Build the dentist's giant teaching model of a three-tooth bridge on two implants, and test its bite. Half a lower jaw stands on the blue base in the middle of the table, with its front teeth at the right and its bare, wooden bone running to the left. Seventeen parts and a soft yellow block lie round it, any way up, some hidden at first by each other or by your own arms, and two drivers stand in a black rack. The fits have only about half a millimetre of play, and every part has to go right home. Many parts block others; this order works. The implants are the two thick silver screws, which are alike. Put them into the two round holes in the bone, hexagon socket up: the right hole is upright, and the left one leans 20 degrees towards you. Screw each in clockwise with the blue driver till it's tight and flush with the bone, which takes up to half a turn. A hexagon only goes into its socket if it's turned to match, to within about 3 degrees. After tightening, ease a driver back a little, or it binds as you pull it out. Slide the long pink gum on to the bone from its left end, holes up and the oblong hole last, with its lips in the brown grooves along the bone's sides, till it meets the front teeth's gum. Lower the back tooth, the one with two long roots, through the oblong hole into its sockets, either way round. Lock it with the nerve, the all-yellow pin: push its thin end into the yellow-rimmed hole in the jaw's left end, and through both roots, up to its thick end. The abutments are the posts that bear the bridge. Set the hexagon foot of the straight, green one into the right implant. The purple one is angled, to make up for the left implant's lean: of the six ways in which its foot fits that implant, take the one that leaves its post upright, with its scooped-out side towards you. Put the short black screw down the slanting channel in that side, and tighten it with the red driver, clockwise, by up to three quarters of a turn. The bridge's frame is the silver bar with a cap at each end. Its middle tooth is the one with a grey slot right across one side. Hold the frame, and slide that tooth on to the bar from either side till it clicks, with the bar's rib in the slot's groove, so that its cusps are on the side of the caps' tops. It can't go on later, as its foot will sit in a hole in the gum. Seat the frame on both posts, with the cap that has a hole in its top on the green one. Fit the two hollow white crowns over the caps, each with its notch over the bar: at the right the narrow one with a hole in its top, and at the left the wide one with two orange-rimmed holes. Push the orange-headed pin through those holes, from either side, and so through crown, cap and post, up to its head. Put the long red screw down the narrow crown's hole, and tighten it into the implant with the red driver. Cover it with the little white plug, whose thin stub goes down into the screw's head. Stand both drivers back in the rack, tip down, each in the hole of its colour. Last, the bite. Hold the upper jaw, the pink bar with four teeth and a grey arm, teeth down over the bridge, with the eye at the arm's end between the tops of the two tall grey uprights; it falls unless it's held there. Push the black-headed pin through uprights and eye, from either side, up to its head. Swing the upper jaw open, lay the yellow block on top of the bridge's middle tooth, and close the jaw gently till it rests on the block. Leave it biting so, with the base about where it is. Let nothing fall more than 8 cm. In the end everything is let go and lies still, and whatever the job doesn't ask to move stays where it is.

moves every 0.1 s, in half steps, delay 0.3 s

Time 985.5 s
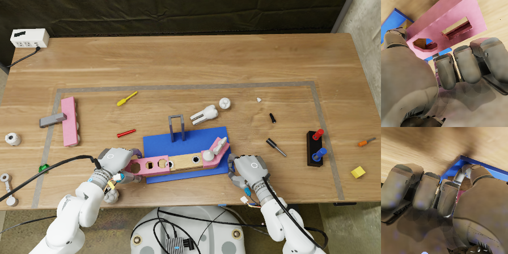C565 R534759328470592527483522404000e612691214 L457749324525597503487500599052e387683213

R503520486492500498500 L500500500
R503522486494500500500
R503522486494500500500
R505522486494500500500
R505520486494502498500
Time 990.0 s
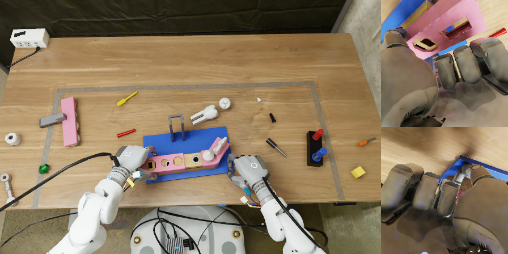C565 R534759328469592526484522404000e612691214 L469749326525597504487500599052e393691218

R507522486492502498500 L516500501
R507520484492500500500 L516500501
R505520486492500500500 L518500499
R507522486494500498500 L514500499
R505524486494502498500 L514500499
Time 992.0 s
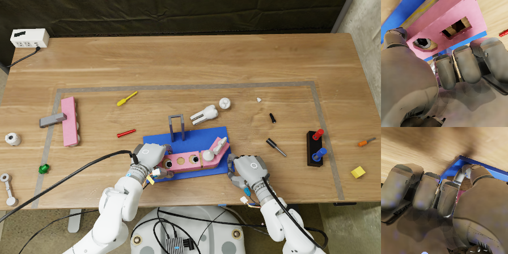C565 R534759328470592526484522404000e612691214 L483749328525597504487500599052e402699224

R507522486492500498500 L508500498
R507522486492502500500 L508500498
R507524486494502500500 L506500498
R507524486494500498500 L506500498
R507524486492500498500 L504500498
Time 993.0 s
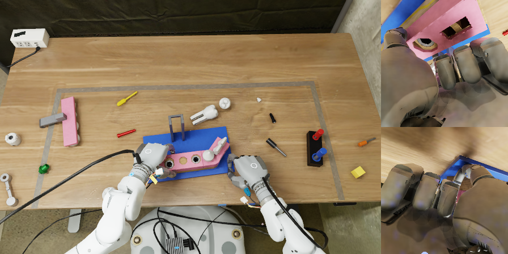C565 R534759328470592526484522404000e611691214 L484749328525597503487500599052e403700224

R507522486492502498500 L504500498
R507520486492502498500 L504498498
R507522486494500498500 L504498498
R505524486494500498500 L504500498
R507524486494500498500 L504500498
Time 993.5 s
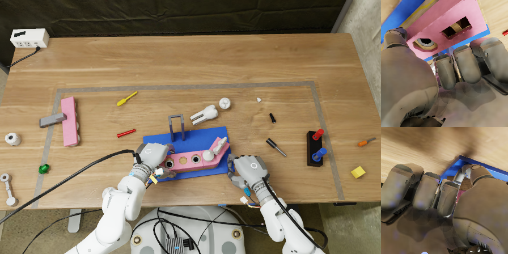C565 R534759328470592527483522404000e611691214 L484749328525597503487500599052e403700225

R507524486492500500500 L504498498
R507524486492500500500 L504498498
R507522486494502498500 L504500498
R507520486494502498500 L504500498
R507520486494502498500 L504498498
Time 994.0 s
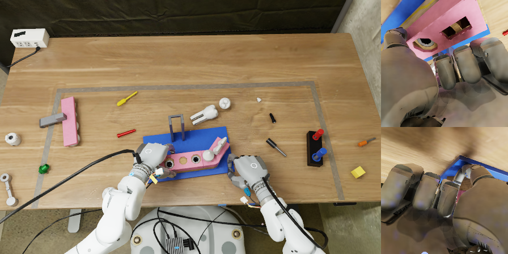C565 R534759328470592526484522404000e611691214 L484749328525597503487500599052e403700225

R507522486492500500500 L504498498
R505524486492500500500 L504500498
R507524486494500498500 L504500498
R505524486494500498500 L504498498
R505524486494500498500 L504498498
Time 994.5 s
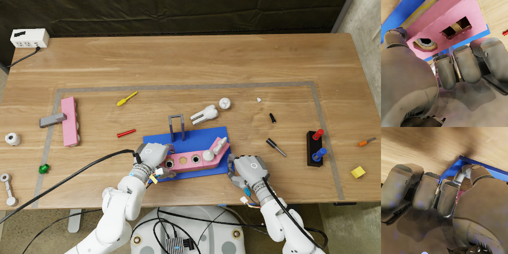C565 R534759328470592526483522404000e611691214 L484749328525597503487500599052e403700225

R507518486494502498500 L504500498500500500521
R507512488494502498500 L504500498500500500521
R505500488494500498500 L504498498500500500517
R505490490494500500500
R502474494 L500496496
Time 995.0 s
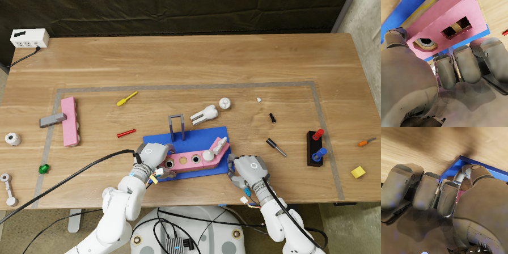C565 R534759328470592526483522404000e612691213 L485749328525597503487500599058e403700225

R502460500 L498494496
R500474498 L496488498
R502492498 L492482498
R502504496 L490470499
L490462501
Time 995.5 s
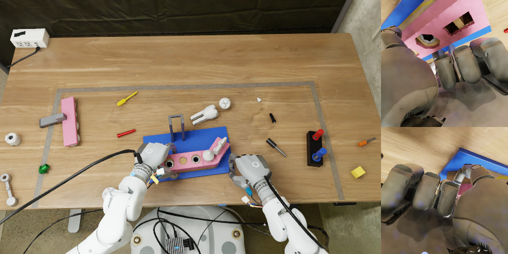C565 R534754327470592524483520403000e613688213 L485747328525597504487500599066e403700225

L466466504500500500471
L442472505500500500471
L407476507500498502491
L394474506
L369472509499494510500
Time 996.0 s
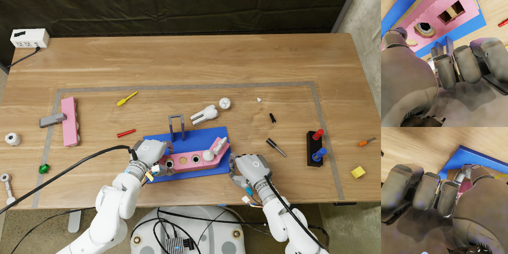C565 R534753327470592524483520403000e614688213 L482740328526597503488501599044e399696225

L357472508497492514500
L355474508493486524500
L351478508490480532500
L359480507488480531500
L361484507488480529500
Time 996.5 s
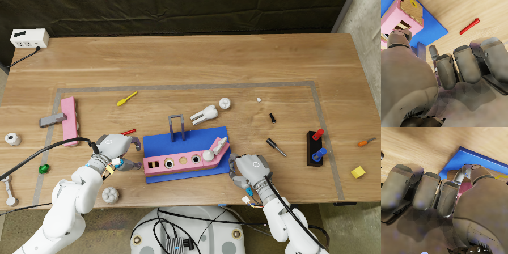C565 R534754326470593524483519403000e614688213 L454734330521598501484503599038e386682219

L359492507490478530500
L360498505490478530500
L362510503489478527500
L360518503489476527500e497494510
L366530501491474528500e505516510
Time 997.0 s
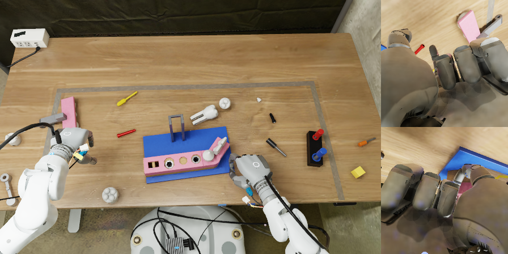C565 R534754326470593524483519403000e614688213 L422730331498600494467505594038e379668220

L380544498491474524500
L404552493491476520500
L420552494493480518500
L456554492495490510500e516538503
L481554489e517536491
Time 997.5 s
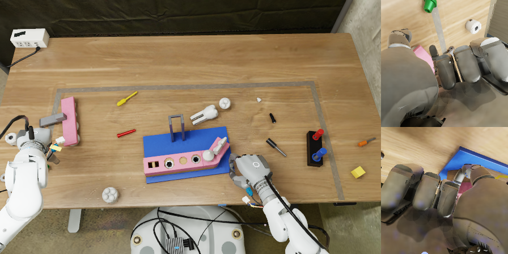C565 R534754326470593524483519403000e614688213 L386736332475595482445501584038e378667223

L495536490
L494514492
L498502496
L498502496
L498502498
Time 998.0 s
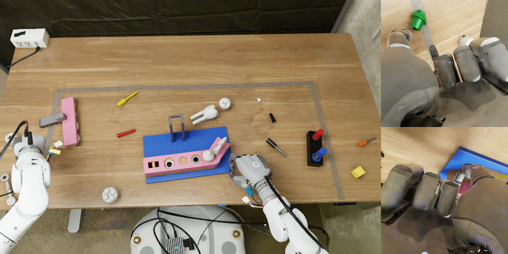C565 R534754326470593524483519403000e614688213 L378746331470593478440499580038e381673224

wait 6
L498520496500498500500
L496538492
L497548490
L493546490
L494538492
L496530492
L498516496
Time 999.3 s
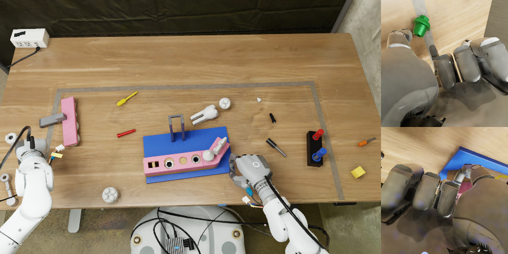C565 R534754326470593524483519403000e614688213 L377752330470593478439499579038e382676223

L498506496
L500502498500500498461
L502500500500500498461
L500498502500500500488
L500498502500500500488
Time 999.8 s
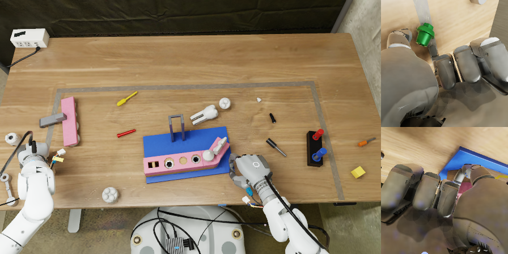C565 R534754326470593524483519403000e614688213 L376757329470593478439500579026e384678223

L500498502502500500488
hold
hold
L500494502
L500490502
L500480502
